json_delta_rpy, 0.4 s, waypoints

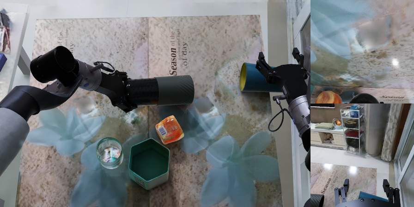R 567 -228 257, 94 14 -30, 15 -99 -2, 71. L 560 110 70, 9 -57 -82, 99 16 0, 67. Camera 121 43 1077, 38 0 -93, 0 -100 0

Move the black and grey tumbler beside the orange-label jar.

{"left": {"position": {"x": 1.4, "y": -14.6, "z": -18.2}, "rotation": {"roll": 0.1, "pitch": -0.1, "yaw": -2.2}, "grip": 0.36}}
